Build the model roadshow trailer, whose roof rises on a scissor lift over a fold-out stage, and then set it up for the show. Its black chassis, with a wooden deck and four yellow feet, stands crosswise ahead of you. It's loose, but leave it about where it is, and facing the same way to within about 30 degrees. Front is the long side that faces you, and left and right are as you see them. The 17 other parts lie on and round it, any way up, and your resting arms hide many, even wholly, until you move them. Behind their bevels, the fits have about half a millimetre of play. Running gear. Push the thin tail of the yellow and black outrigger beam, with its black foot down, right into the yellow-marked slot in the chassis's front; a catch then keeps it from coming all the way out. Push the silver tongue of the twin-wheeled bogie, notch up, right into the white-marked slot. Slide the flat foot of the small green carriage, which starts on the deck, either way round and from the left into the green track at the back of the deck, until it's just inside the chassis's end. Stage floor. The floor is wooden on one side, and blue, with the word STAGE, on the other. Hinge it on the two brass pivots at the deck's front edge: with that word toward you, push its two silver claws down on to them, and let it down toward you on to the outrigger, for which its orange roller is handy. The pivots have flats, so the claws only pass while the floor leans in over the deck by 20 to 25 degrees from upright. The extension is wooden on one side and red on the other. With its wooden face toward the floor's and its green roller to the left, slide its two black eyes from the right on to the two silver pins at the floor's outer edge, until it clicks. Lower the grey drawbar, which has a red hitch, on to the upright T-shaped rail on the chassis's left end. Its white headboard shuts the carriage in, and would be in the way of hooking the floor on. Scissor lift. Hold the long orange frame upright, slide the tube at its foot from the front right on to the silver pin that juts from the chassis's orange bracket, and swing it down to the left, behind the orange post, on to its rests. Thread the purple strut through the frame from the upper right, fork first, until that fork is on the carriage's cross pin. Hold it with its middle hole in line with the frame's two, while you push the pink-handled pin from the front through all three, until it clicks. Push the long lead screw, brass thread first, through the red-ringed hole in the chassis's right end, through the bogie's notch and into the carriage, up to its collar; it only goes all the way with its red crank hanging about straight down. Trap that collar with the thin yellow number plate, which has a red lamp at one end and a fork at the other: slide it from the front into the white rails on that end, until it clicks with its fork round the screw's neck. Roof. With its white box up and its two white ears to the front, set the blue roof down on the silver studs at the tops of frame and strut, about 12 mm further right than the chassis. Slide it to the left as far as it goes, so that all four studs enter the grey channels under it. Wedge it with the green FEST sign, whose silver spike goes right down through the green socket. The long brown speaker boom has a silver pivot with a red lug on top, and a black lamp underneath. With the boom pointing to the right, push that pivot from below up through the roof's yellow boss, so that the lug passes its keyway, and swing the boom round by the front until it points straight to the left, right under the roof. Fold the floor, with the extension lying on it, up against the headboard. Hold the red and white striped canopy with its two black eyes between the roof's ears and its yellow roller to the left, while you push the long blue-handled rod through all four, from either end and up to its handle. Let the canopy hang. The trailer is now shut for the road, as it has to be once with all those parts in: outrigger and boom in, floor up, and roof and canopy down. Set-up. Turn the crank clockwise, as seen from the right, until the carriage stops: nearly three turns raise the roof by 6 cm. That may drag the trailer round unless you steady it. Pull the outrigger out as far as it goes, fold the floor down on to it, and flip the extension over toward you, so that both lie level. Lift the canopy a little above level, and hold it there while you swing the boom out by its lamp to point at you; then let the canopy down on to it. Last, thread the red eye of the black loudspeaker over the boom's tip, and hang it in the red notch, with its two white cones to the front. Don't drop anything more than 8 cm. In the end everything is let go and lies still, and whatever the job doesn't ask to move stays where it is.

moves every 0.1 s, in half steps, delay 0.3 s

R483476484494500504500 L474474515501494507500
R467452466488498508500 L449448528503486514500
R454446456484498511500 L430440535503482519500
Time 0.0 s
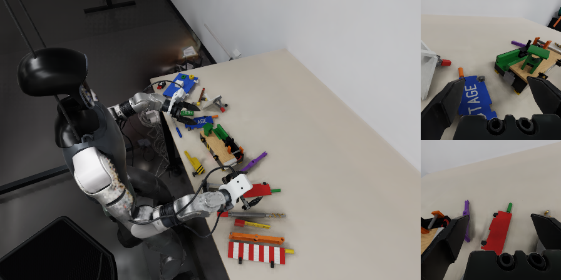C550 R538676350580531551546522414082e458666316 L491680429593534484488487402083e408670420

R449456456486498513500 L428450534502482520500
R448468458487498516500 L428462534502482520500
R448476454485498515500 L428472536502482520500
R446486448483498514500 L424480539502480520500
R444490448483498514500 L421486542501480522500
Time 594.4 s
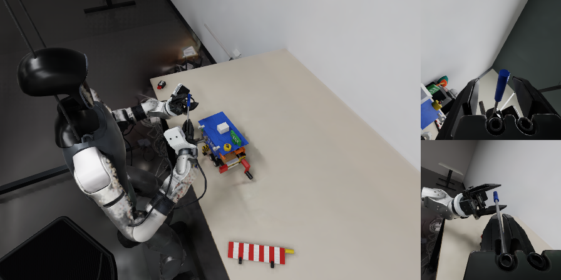C550 R485647393500486599589454494004e457666314 L487643412564435459428431498044e417671417

L496516514
L497514512
L497514512500494504500
L497512512
L498508510
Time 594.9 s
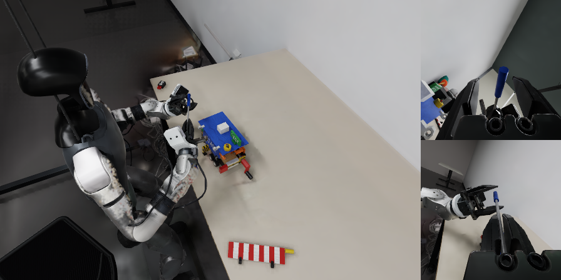C550 R485647393500486599589454494004e457666314 L487644413564435459428431498044e416671417

L498504504
L498504504
hold
hold
hold
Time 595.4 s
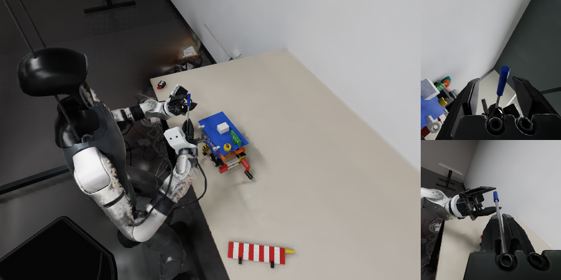C550 R485647393500486599589454494004e457666314 L486645414566436460429430496044e415671417

hold
L491508505
L483516508
L480518511
L488514508
L491512507
L491512507
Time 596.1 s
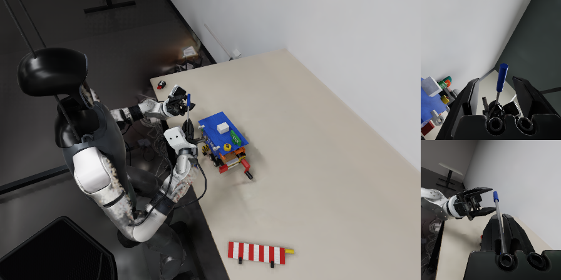C550 R485647393500486599589454494004e457666314 L484647416566436460429430496044e414671417

L490514509
L490512509
L488512508
L491512507
L494508504
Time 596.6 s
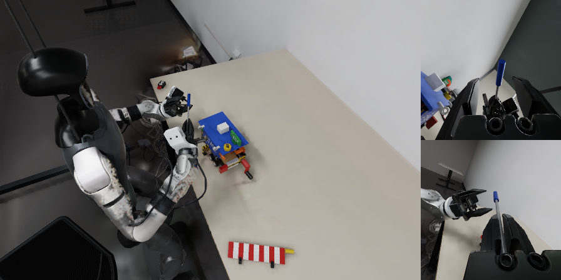C550 R485647393500486599589454494004e457666314 L482649417566436460429430496044e412671418

L498506504
hold
hold
hold
hold
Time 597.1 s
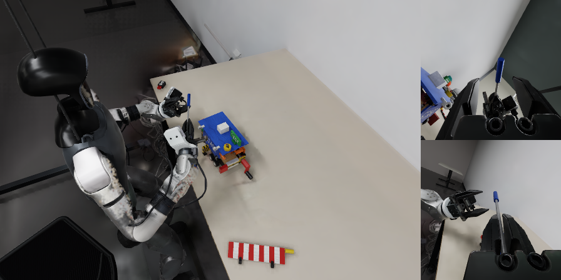C550 R485647393500486599589454494004e457666314 L481651418566436460429430496044e411671418

R501502503490494493496
R504502506480488487496
R508506506470484483496
R511510505467484486496
R513508499471488487496
